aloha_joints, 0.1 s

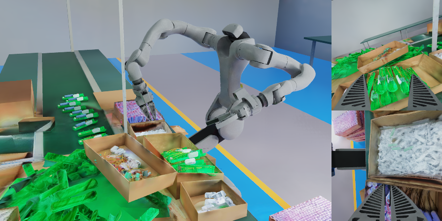R joints 28 -10 -139 -77 69 -37 65, 437 -85 87, -34 1 -94, 94 -2 -34, 12. L joints 158 -5 -54 -157 -26 12 -31, 312 410 226, 94 -3 -35, -13 -95 -28, 119. Camera 1006 1684 818, -32 -88 -34, -94 34 0
[2.755, -0.082, -0.951, -2.742, -0.449, 0.216, -0.535, 0.99, 0.490, -0.171, -2.424, -1.344, 1.200, -0.647, 1.141, 0.10]

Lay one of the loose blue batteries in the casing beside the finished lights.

[2.755, -0.082, -0.951, -2.742, -0.449, 0.216, -0.535, 0.99, 0.478, -0.159, -2.428, -1.321, 1.190, -0.638, 1.155, 0.11]
